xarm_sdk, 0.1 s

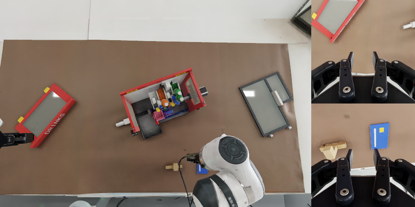R 311 -183 129, -24 0 -97, -12 -99 3, 39. L 421 419 341, 0 0 -100, 6 -100 0, 41. Camera 451 20 890, 14 -2 -99, 0 -100 2
right.set_servo_cartesian([310.8, -183.1, 129.1, 178.1, 14.0, -7.2])
right.set_gripper_position(383)
left.set_servo_cartesian([421.2, 418.8, 341.5, -179.7, -0.1, 3.4])
left.set_gripper_position(395)

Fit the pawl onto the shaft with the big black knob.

right.set_servo_cartesian([273.2, -129.7, 114.4, 179.7, 13.6, 0.7])
right.set_gripper_position(381)
left.set_gripper_position(396)
